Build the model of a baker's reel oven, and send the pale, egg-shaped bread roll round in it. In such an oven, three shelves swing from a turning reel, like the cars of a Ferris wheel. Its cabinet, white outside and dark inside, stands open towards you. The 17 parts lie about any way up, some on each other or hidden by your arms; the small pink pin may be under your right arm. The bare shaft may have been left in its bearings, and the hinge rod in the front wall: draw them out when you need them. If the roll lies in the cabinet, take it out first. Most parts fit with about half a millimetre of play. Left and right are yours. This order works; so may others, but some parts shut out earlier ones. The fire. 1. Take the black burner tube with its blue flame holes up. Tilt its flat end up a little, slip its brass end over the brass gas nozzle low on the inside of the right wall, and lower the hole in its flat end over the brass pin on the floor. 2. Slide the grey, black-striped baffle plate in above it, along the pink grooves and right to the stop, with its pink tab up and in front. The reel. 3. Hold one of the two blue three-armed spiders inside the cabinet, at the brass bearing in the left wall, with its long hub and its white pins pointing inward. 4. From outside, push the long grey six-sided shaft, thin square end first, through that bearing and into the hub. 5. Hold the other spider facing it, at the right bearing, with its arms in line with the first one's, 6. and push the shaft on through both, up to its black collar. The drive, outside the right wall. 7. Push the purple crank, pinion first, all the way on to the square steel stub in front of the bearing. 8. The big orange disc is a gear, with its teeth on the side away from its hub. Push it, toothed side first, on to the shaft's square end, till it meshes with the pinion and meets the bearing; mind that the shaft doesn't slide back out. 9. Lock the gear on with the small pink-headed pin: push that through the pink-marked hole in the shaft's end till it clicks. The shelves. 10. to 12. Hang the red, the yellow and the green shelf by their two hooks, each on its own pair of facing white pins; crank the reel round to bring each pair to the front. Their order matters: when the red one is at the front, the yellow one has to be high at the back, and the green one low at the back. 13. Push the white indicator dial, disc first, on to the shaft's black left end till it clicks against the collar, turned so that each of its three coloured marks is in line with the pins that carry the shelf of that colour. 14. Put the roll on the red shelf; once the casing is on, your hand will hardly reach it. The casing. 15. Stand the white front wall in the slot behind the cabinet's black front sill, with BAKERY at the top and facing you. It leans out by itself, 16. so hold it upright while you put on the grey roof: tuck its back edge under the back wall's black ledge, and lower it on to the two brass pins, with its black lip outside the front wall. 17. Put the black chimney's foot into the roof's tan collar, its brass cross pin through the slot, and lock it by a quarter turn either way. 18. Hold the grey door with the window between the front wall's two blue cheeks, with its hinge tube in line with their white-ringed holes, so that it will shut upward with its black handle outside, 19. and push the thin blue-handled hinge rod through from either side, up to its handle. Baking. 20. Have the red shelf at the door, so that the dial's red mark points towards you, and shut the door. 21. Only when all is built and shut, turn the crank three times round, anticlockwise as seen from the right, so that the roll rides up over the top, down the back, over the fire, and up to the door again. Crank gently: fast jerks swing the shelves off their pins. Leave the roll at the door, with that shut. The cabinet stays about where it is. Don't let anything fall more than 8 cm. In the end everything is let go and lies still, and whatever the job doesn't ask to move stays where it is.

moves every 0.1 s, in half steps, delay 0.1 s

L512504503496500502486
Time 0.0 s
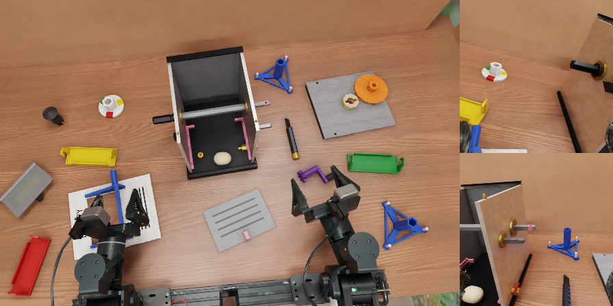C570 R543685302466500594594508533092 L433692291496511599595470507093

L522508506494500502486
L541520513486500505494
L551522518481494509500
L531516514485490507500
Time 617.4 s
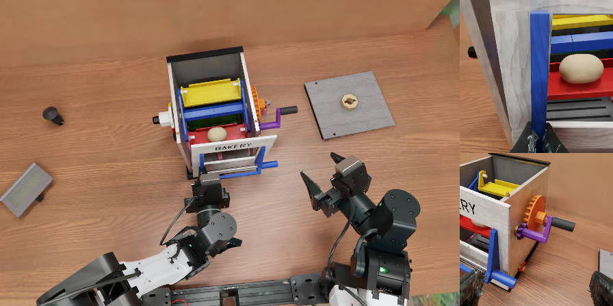C570 R543672303450529582584494554069 L481698308483516597598508516009

L491486507504494498493
L489488507504494498493
L489488507504494498493
L489488507502494500493
L489490507502494500493
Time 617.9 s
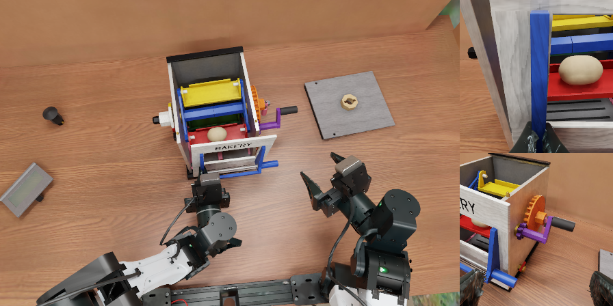C570 R543672303450529582584494554069 L481698308483516597598508516009

L489488507502494500493
L489486507504494498493
L489486507504494498493
L489488507502494498493
L489488507502494498493
L489488507504494498493
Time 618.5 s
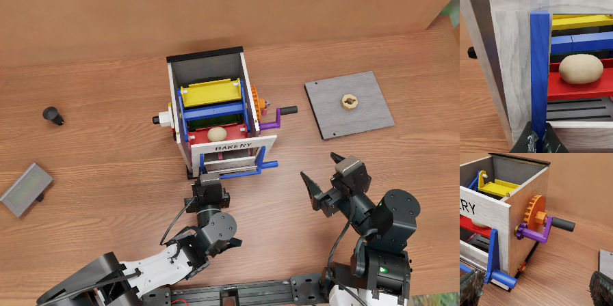C570 R543672303450529582584494554069 L481698308483516597598508516009

L491484507504494498493
L491486507504494498493
L489488507502494498493
L489488507502494498493
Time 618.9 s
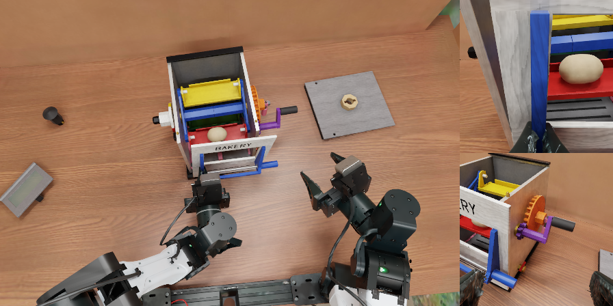C570 R543672303450529582584494554069 L481698308483516597598508516009

L487484509504492498493
L485478513506490496493
L483476513506490496493
L483474513506490496493
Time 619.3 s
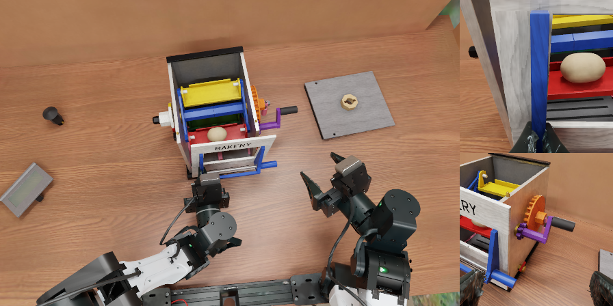C570 R543672303450529582584494554069 L481698308482516597598509516009

L487474511506490496493
L489474511506492494493
L489474511506492494493
L489474511506492494493
L493478508504494496493
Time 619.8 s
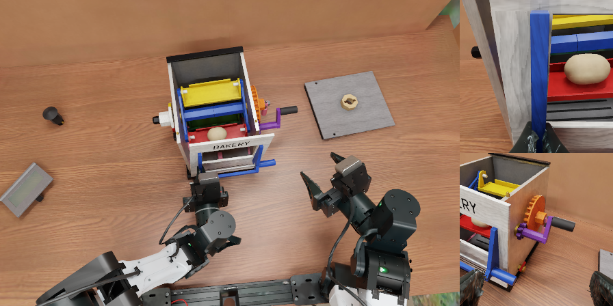C570 R543672303450529582584494554069 L480698308481516597598509517009

L498482504504496496493
L502484502
L500484504504498496493
L498484506504496496493
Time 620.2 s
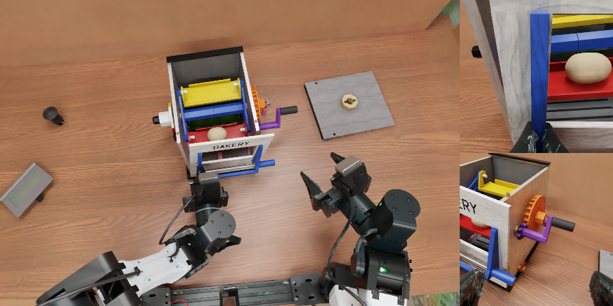C570 R543672303450529582584494554069 L480698308481516597598510517009

L498484506504496496493
L498484506504496496493
L498484504504496496493
L498484506504496496493
L498484506504496496493
L498484504504496496493
L498484504504496496493
L498484504504496496493
L498484506504496496493
L498484506504496496493
L498484504504496496493
L498484504504496496493
L498484504504496496493
L498484504504496496493
L498484504504496496493
L498484504504496496493
L498484504504496496493
L500486504
L502486504
L504488504
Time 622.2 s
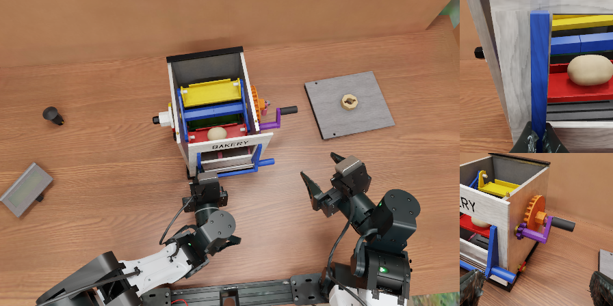C570 R543672303450529582584494554069 L479698308480516597598509519009

L504490502
L504490502
L504492502
L504492502
L502492504
L500496506
L495500508
L491506511502502500493
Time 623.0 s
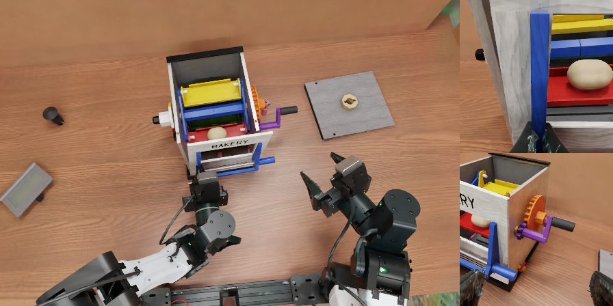C570 R543672303450529582584494554069 L479697309480514597598507519009

L489514513
L489528511497504508493
L485536507495504510492
L479538507493502510492
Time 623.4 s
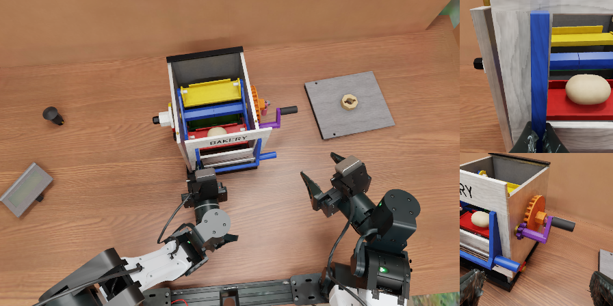C570 R543672303450529582584494554069 L479695310481511598598503518009

L480538505493500510492
L480540503493498510492
L480542501491498509492
L480542499491496511492
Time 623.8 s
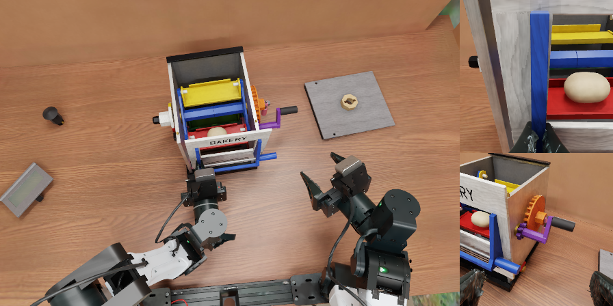C570 R543672303450529582584494554069 L479696311483510598599502517009

L480544497491496509492
L480546495491496509492
L478542494493496510492
L480538495493496510492
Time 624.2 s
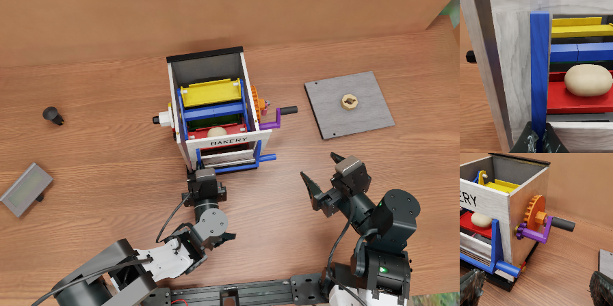C570 R543672303450529582584494554069 L479698311483511598599503517009

L480534495493496510492
L482530495493496510492
L482528495493496508492
L482528495493496508492
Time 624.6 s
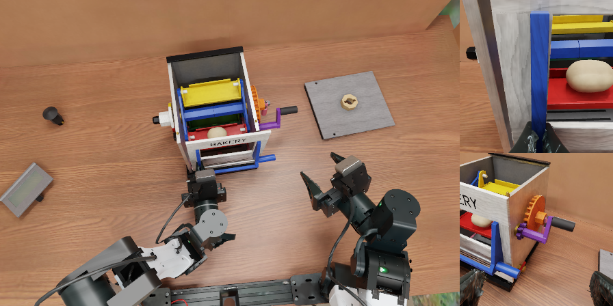C570 R543672303450529582584494554069 L479699311483511598599503517009

L482526495493496510493
L482526495493496510493
L482526495493496510493
L482526495493496508493
L482526495493496508493
L482526495493496510493
L482526495493496510493
L482526495493496510493
L482526495493496510493
L482526495493496510493
L482526495493496508493
L488518497496498506493
L494510500
L496508500
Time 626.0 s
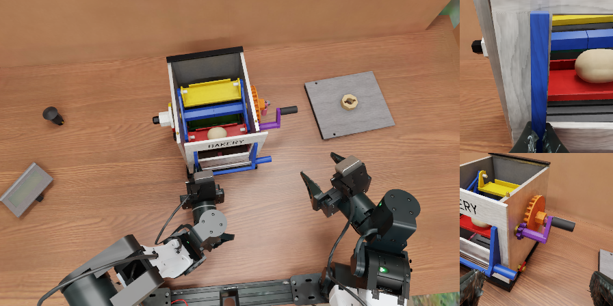C570 R543672303450529582584494554069 L477702311481512597598506518009

L498506500
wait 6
L502502500
L504502500
L508502501
L512502503502500500493
L510506503502500498493
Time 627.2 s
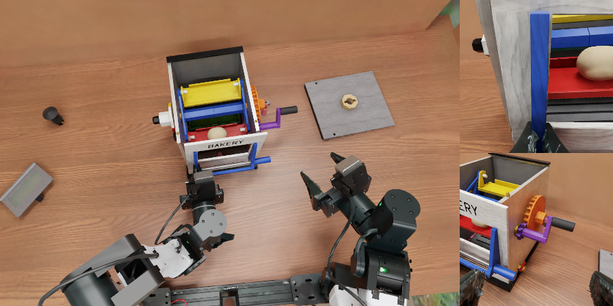C570 R543672303450529582584494554069 L477702311481513597598507519009

L510508503
L506508502500502496492
L504510502500502494492
L502512502501504492492
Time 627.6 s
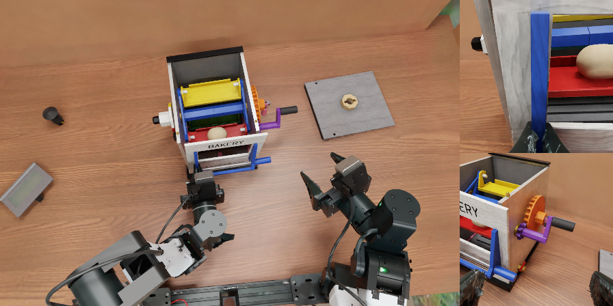C570 R543672303450529582584494554069 L477703311480512597598506519009

L502516502501504492492
L500516502499504490492
L500516502499504490492
L500516502499504490492
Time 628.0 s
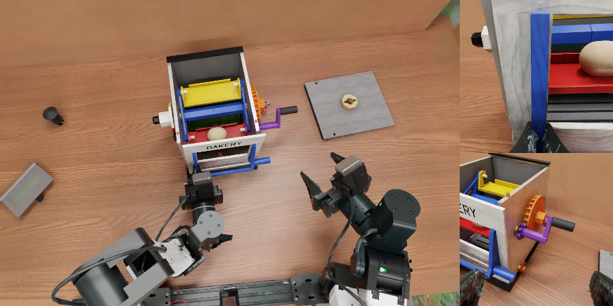C570 R543672303450529582584494554069 L476705311481512598598503518009

L500516502499504492492
L500514502499504492492
L498514502498504494492
L498512502498504494492
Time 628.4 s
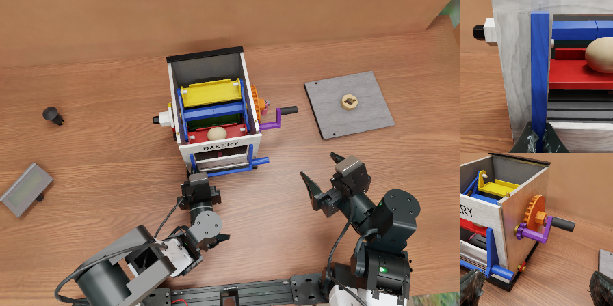C570 R543672303450529582584494554069 L475706311482512598598500518009

L500510502498504496492
L500510502
L500510502
L500510502
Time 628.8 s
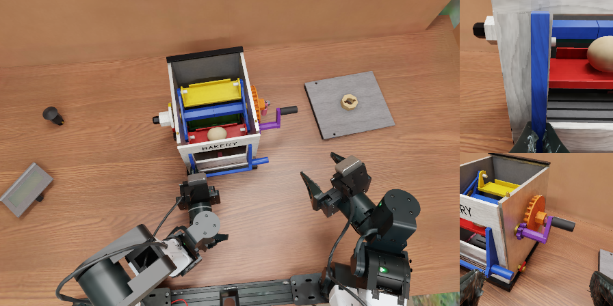C570 R543672303450529582584494554069 L475706311483512598598499518009

L500508502
L500510502
L500508502
L500510502
L502508502
L500508502498502498514
L500506502498502498514
L500504500498500500511
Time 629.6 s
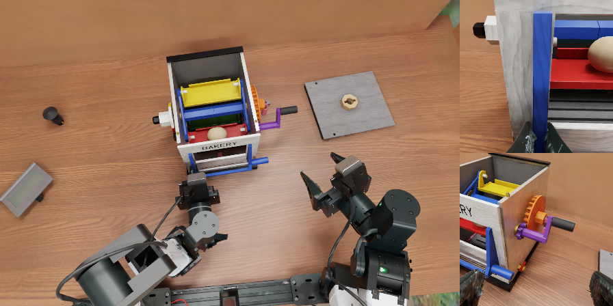C570 R543672303450529582584494554069 L474706312482512598598498518016

L508500497
L510498497
L508496497502502500500
L508494503
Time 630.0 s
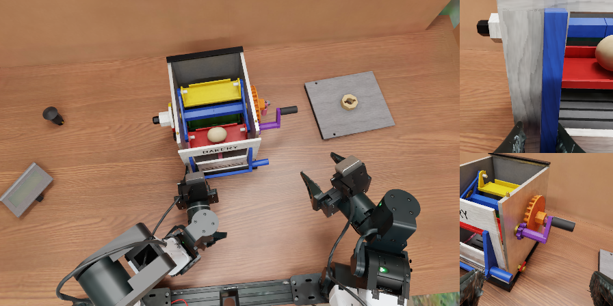C570 R543672303450529582584494554069 L473707312481513597598498519022

L508494507
L507500511
L509498515
L509498517
